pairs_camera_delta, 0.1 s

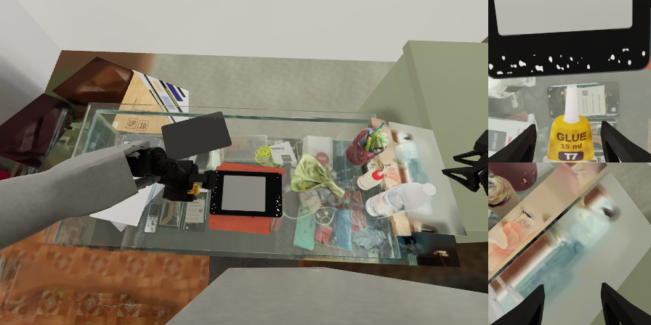R 545 8 628, -34 -12 93, 73 -66 17, 48. L -144 75 695, 29 37 88, -11 93 -36, 54. Base. Head 0 69. Camera 701, 0 -36 -93

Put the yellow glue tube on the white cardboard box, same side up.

R: position x=+0 y=+0 z=+0 grip=+1 | L: position x=+0 y=+1 z=+2 rotation rx=+0.2 ry=+0.2 rz=+0.4 grip=-4 | base forward=+0 left=+0 turn_left=+0.0
